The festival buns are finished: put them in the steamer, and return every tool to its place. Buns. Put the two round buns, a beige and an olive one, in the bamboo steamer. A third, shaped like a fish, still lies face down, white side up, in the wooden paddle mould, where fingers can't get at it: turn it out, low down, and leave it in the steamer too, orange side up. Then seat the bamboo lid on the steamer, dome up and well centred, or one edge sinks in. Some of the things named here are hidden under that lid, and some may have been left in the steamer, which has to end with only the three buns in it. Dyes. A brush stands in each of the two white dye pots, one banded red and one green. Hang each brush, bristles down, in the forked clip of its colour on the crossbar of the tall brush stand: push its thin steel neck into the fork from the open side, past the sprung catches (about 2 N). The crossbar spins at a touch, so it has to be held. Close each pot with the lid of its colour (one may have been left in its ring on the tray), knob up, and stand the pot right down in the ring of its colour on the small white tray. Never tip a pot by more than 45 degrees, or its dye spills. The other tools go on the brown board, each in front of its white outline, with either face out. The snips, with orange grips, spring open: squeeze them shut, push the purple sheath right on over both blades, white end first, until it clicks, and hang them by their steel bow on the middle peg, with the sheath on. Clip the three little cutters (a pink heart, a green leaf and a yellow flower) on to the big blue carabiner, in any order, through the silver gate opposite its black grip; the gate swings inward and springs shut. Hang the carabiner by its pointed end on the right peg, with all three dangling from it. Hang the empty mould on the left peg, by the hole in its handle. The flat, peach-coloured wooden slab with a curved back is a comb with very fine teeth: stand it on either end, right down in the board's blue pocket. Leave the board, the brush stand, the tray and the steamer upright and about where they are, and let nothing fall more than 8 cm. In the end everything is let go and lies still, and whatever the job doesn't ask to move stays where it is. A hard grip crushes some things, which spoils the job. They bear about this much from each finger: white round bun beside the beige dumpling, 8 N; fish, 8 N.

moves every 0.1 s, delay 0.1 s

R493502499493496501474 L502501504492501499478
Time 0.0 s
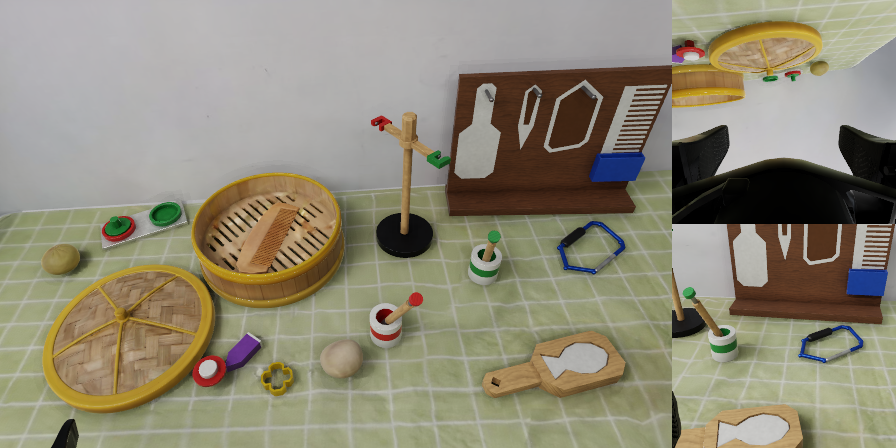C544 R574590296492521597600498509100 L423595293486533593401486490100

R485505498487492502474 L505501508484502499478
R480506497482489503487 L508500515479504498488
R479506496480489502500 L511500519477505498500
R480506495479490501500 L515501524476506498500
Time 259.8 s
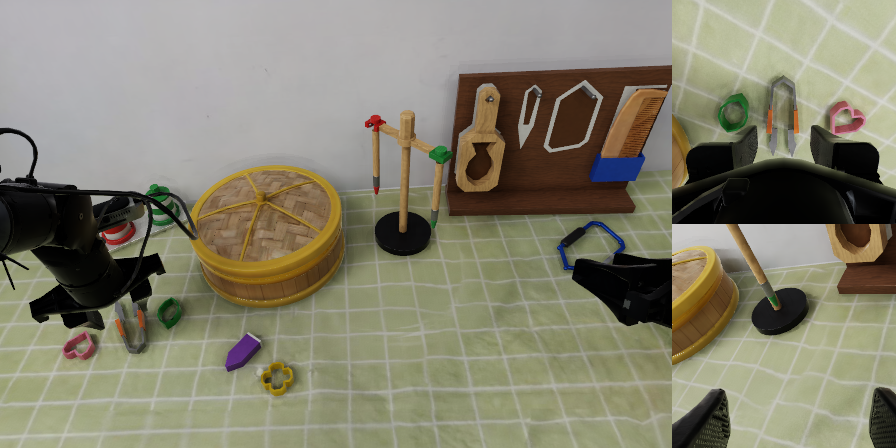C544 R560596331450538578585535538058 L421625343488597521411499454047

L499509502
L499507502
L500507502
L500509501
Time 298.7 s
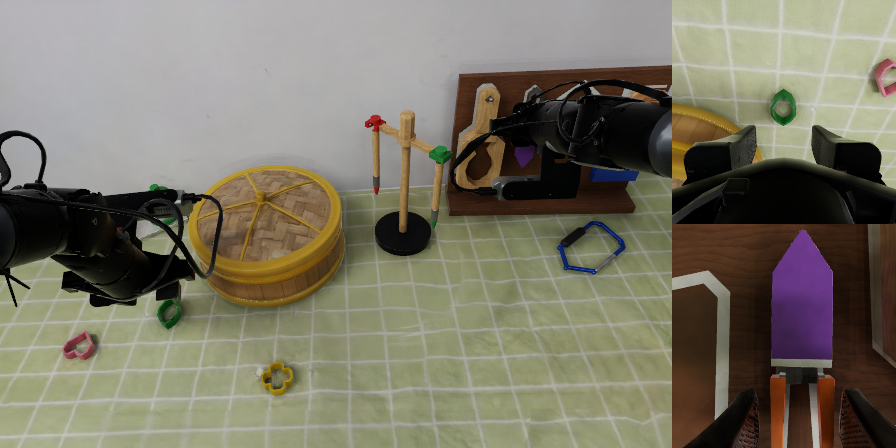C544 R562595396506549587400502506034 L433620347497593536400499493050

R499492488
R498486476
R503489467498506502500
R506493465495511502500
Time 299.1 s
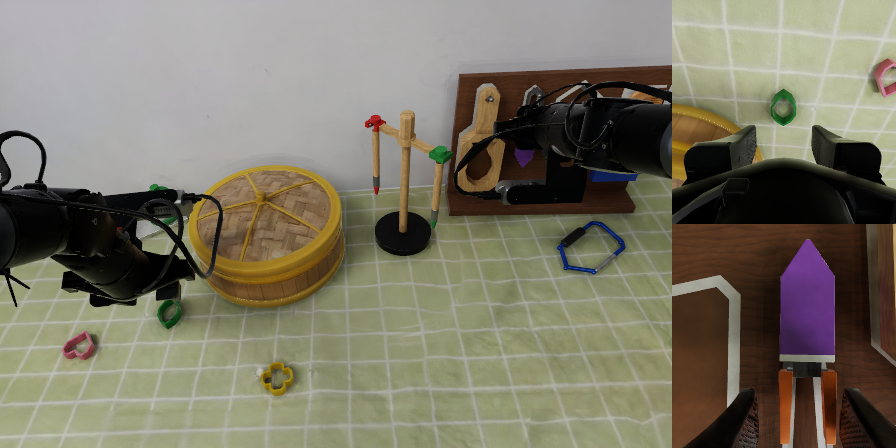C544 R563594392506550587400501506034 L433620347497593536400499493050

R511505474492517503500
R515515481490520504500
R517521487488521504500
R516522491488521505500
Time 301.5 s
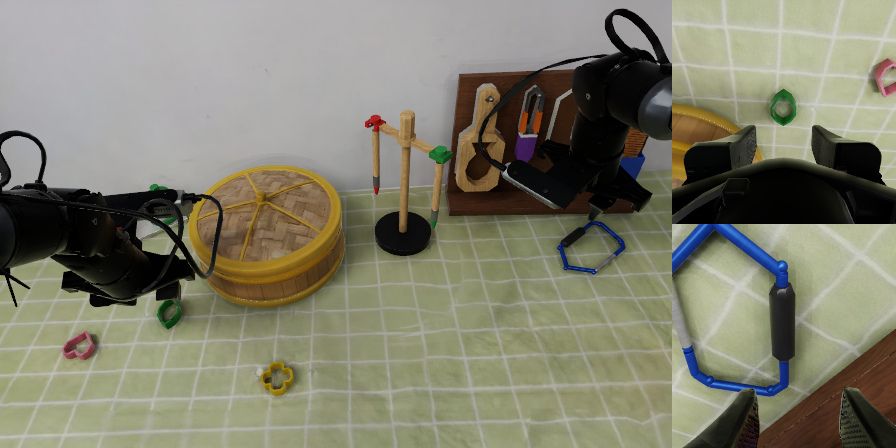C544 R579620375521596520440497580034 L433620347497593536400499493050

R500502497
R499501498
R500501498
R500501498
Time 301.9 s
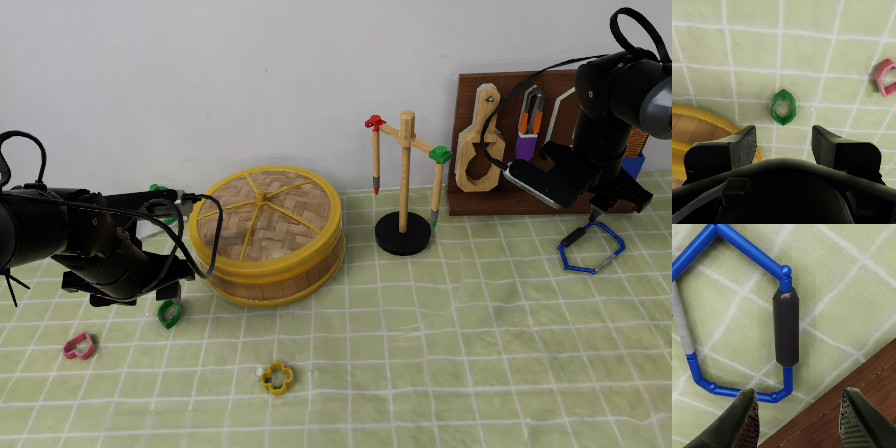C544 R580620375520596518440497580034 L433620347497593536400499493050

R500501498
hold
hold
hold
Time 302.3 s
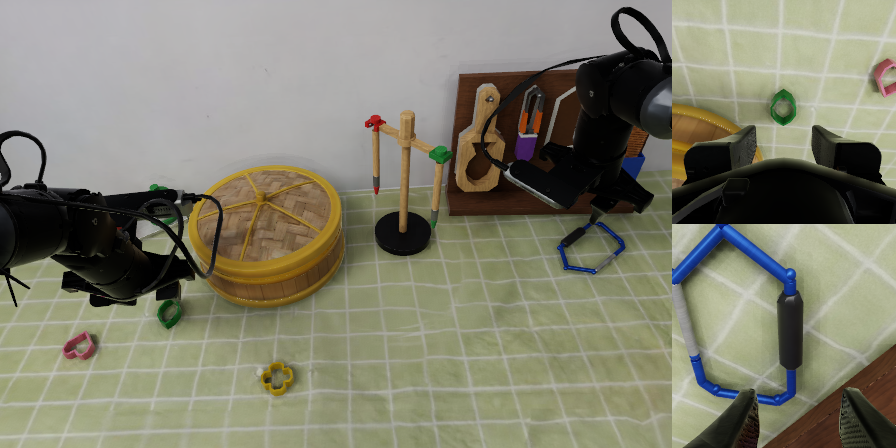C544 R580621375520597517440498580034 L433620347497593536400499493050

hold
R502509501
R503518501498500500500
R503517501
R503518501
R502515503500500500500
R502514504
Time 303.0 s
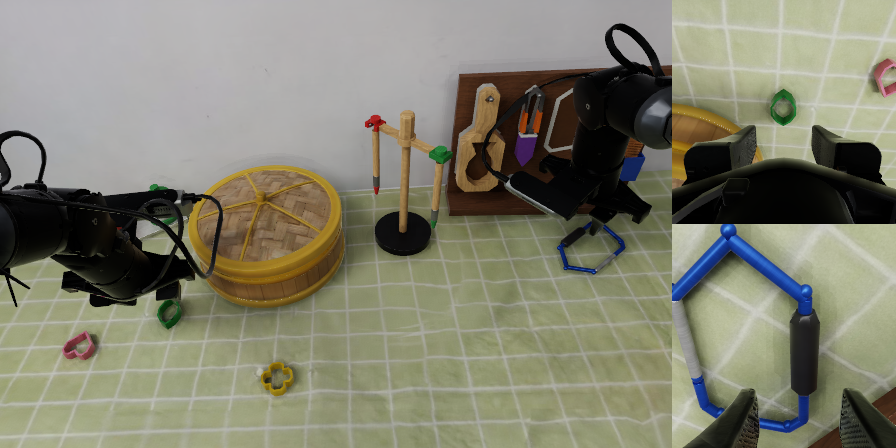C544 R581626374520597514440501580034 L433620347497593536400499493050

R502515502500500500500
R501512501
R501511501
R501511501
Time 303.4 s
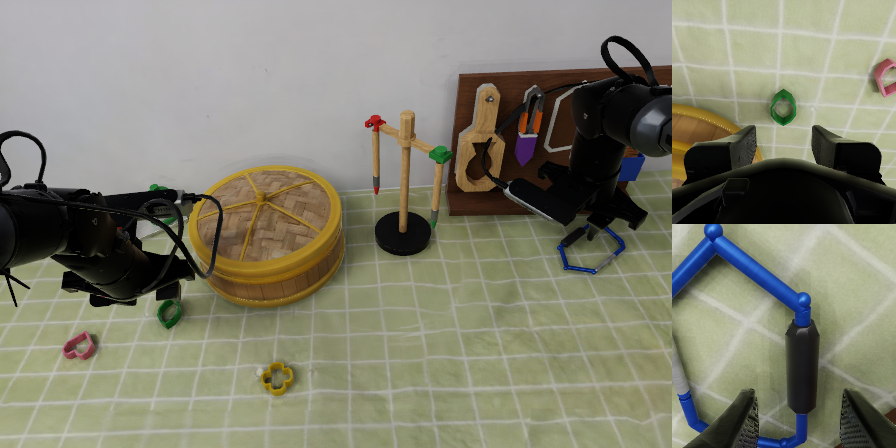C544 R581629375520597514440501580034 L433620347497593536400499493050

R501512501
R501512500
R500508500
R500505500
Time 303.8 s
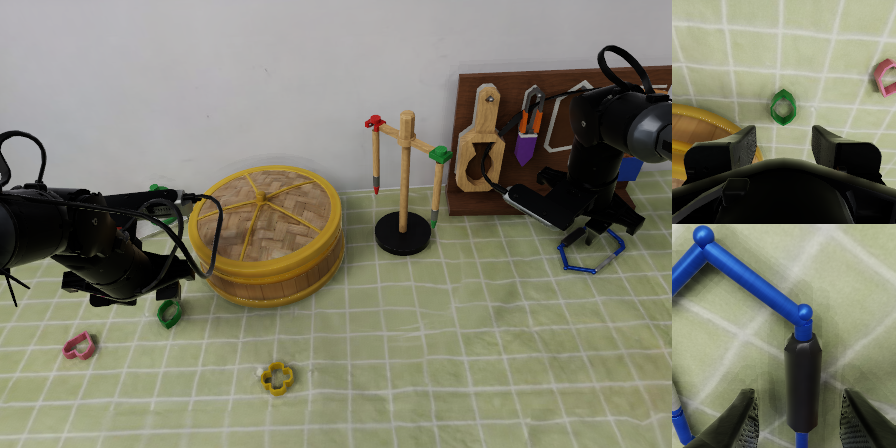C544 R582632375519597514440501580034 L433620347497593536400499493050

R500503500
R500503500
R500503500500501500492
R500502500500501500492
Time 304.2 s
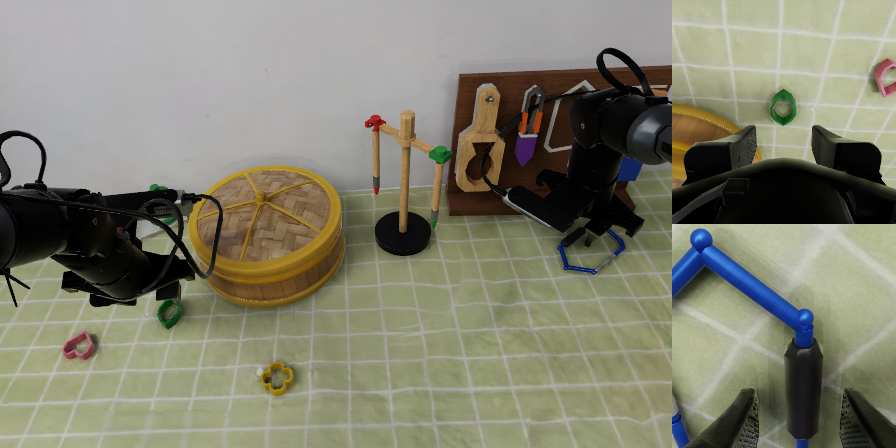C544 R582633375519597514440501580032 L433620347497593536400499493050

R500501500500500500489
R500501500500500500493
hold
hold
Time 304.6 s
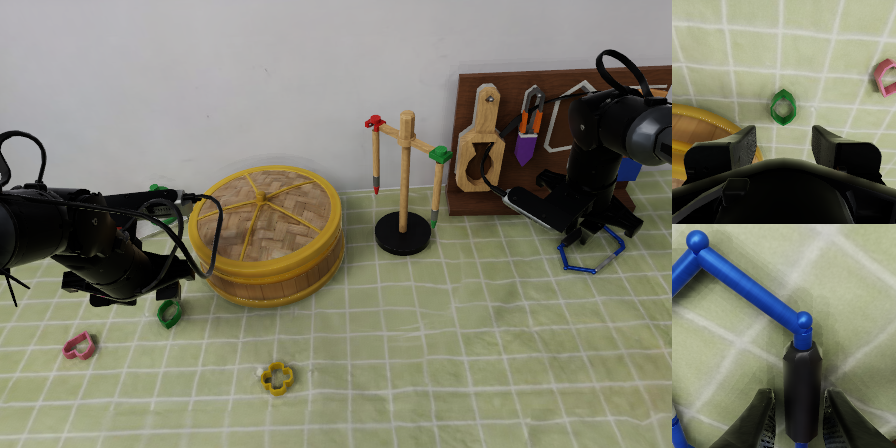C544 R582633375519597514440500580020 L433620347497593536400499493050

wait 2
R500500500499500500492
R500500500500500500492
R500500500500500500489
R500500500500500500491
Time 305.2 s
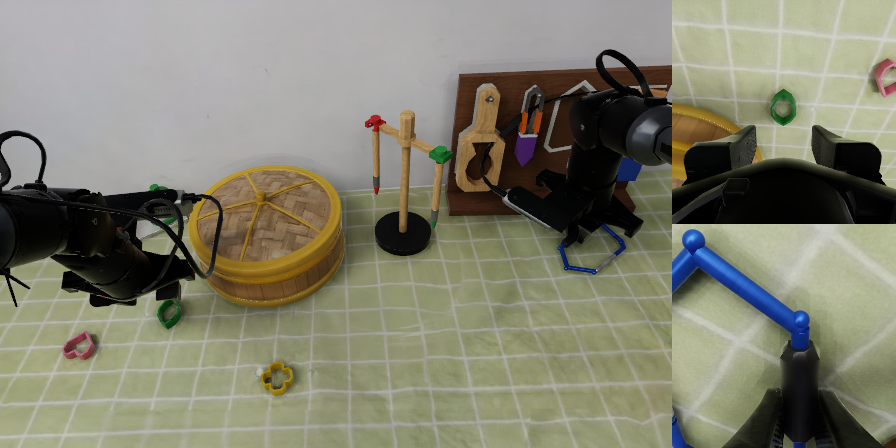C544 R582633375519597514440500580013 L433620347497593536400499493050

R500500499499500500492
R500500499499500500495
R500500500500500500495
hold
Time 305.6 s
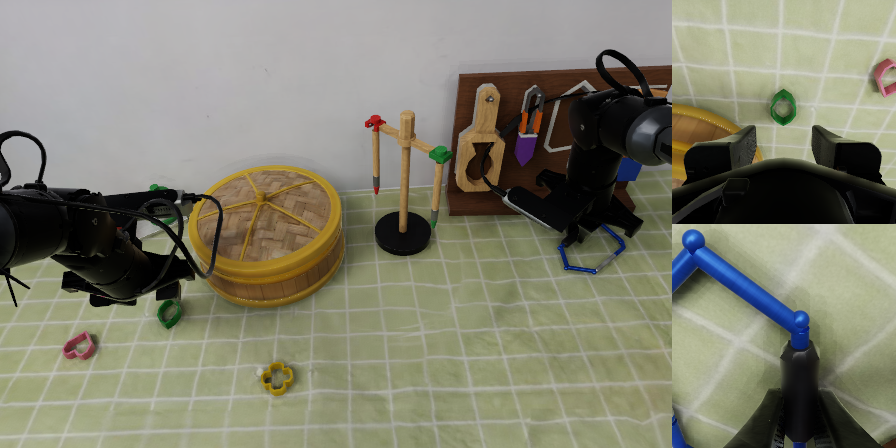C544 R582633375519597514440500580013 L433620347497593536400499493050

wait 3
R498485499500501501490 L500509502
R497471498501502502490 L500518504
R497472498 L499517504
R489467495503505509490 L499522504
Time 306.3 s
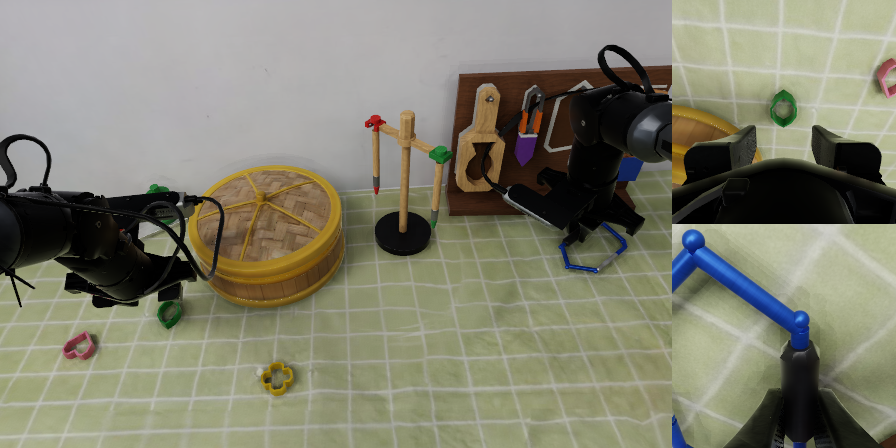C544 R581631374519597512441501581012 L433622347497593536400500493050

R481463492504508515490 L499527503
R475461488504511520490 L500528502
R472462485504512522490 L499526501
R471465483503512523490 L499517500
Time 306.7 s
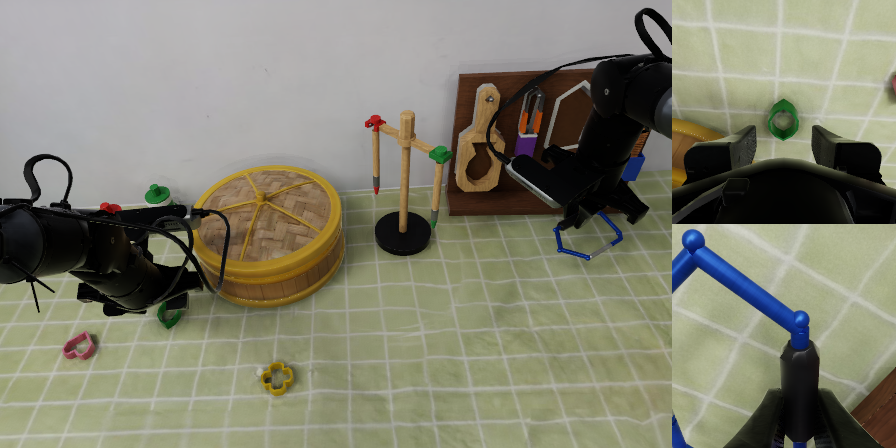C544 R576622372505599514449490585012 L433629349497593536400499493050

R471466483502512523490 L500510499
R468467483501512523490 L500506499
R466468484501512523490 L500505498
R462471482499511523490 L500505498500500500492
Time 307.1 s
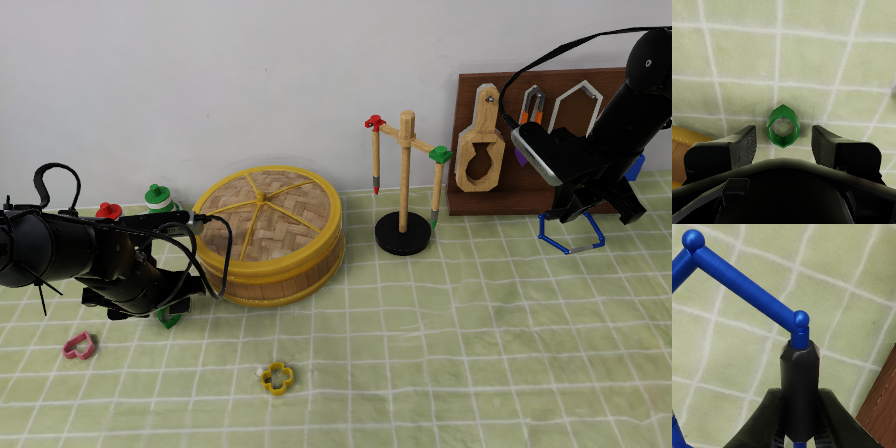C544 R566613366483597515465480591012 L433631349497593536400499493050

R460473482498510523490 L500505498500500500492
R470479488499507517490 L499504498499500500490
R469482488499506515490 L499503498499500500485
R465484486498505515490 L500502499500500500485
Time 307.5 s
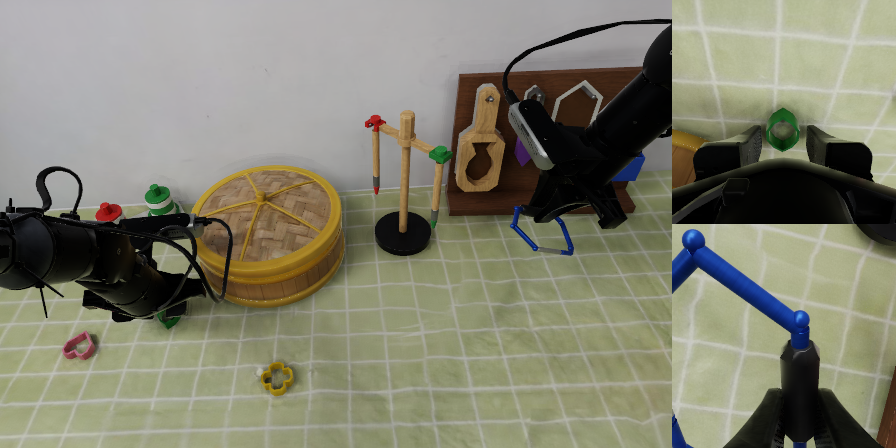C544 R556607361465593514478477595012 L433632349497593536400499493040

R465485486497505515490 L500501499500500500485
R460487485496504515490 L500501499500500500485
R456489484495503515490 L500501499500500500485
R454490483495503515490 L500500499500500500492
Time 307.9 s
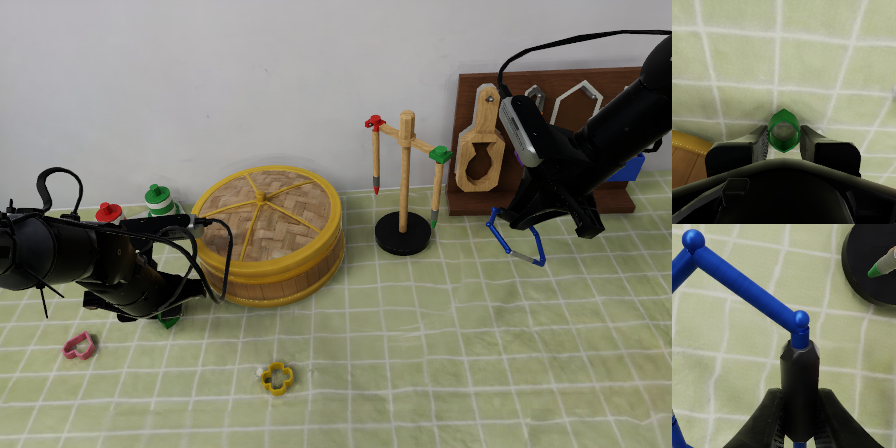C544 R546605356451586511488480597012 L433632349497593536400499493028

R453490483494502515490 L500501499499500500492
R453490483493502515490 L500501499499500500492
R453490482492502515490
R467491487495502510490
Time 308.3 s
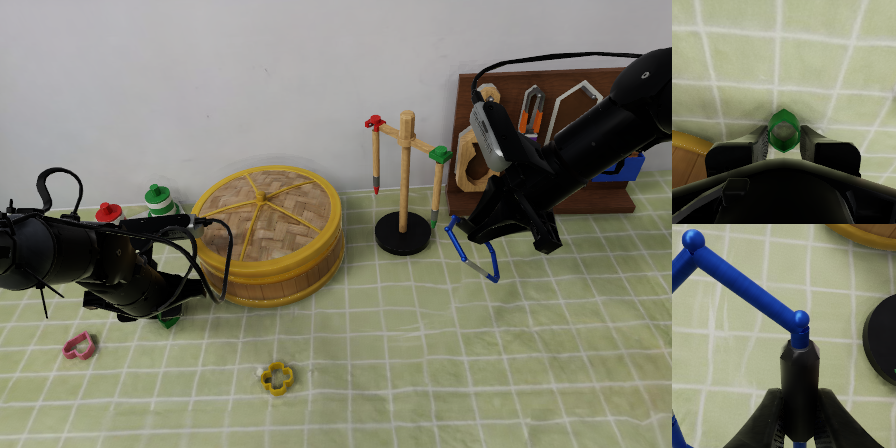C544 R532604351438578506493487599012 L433632349497593536400499493028

R469493488495502509490
R470494488494502509490
R468494487494502509490
R470494488494501509490
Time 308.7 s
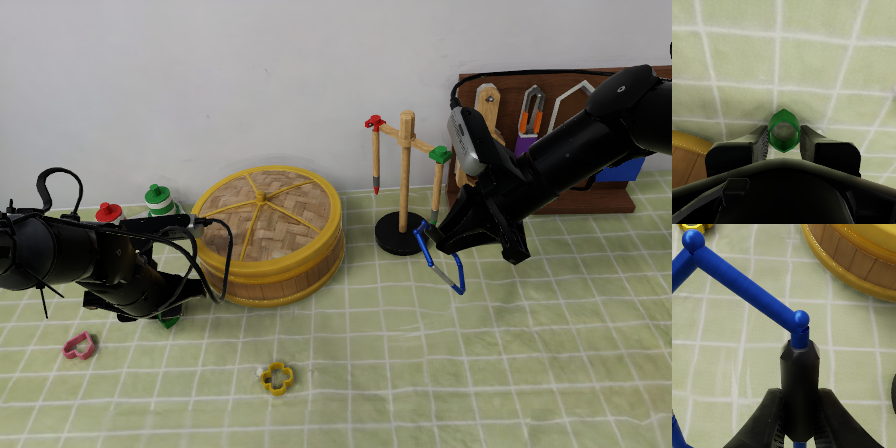C544 R522603347431572502495493600012 L433632349497593536400499493028

R477496491495501507490
R481497493496501506490
R484497493496501504490
R485497493497501504490
